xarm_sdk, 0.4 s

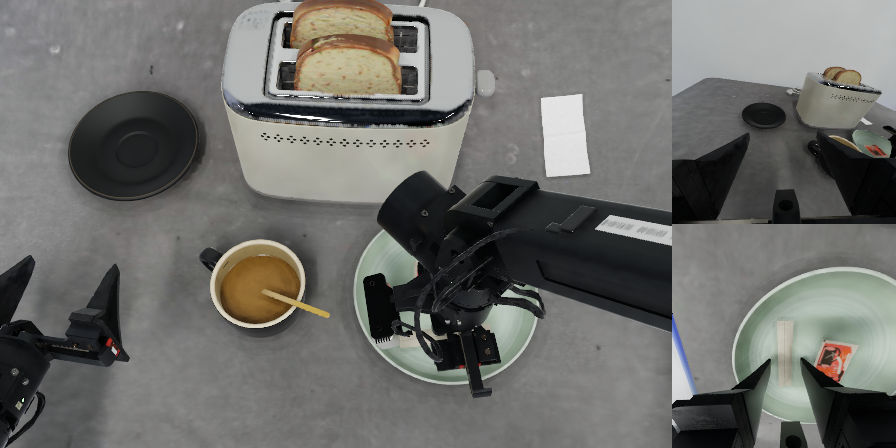R 220 -106 18, 0 -1 -100, 99 14 -1, 37. L 232 259 134, 95 -22 -21, -18 -96 19, 88. Camera -4 1 703, 45 2 -89, 2 -100 -1
right.set_servo_cartesian([219.5, -106.3, 17.6, -179.7, 0.8, 97.8])
right.set_gripper_position(361)
left.set_servo_cartesian([232.4, 258.6, 134.4, 137.7, -73.2, 30.5])
left.set_gripper_position(850)

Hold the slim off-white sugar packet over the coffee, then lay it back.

right.set_servo_cartesian([219.3, -106.4, 16.6, -179.8, 0.7, 97.8])
right.set_gripper_position(0)
left.set_servo_cartesian([232.5, 258.7, 134.4, 137.7, -73.2, 30.5])
